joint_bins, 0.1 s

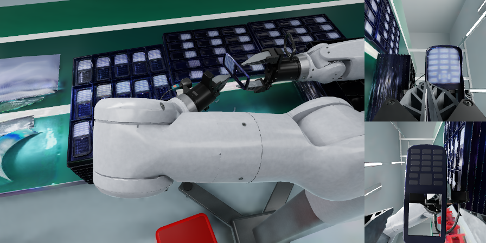R joints -20 -57 -9 -104 154 16 15, 321 194 275, -2 100 -1, 0 -1 -100, 82. L joints 106 13 -55 -107 -141 25 -61, 339 224 250, 51 -86 -1, 0 -1 100, 1. Camera -125 440 762, 55 -9 -83, -17 -99 -1

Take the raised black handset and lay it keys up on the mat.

128 128 128 128 128 128 128 242 128 128 128 128 128 128 128 0
